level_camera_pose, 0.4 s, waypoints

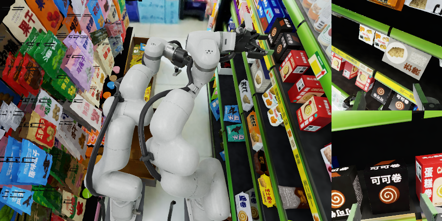R 434 548 655, 100 2 -3, -3 0 -100, 88. L 208 779 761, 85 1 -53, 46 46 76, 72. Camera 615, 0 85 52, 100 -1 0
R609637414600502497497500400088 L552695440585501447546546576072

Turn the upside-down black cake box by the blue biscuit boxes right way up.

R610639440600500498498501400087
